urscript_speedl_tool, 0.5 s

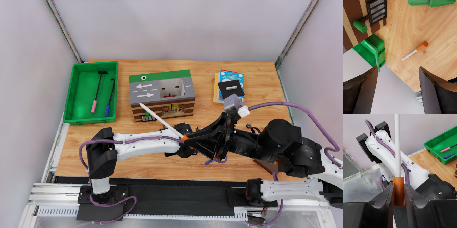R 47 506 224, -96 0 29, 28 29 92, 16. L -35 806 361, -22 77 60, 18 64 -75, 56. Camera 960, 0 86 51, 100 0 0

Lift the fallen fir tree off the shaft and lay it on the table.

speedl(in_tool([0.000, 0.000, 0.000, 0.00, 0.00, 0.00]), a=5) # right
rq_move(255) # right
speedl(in_tool([0.007, 0.001, 0.027, -0.17, 0.03, 0.74]), a=5) # left
rq_move(95) # left
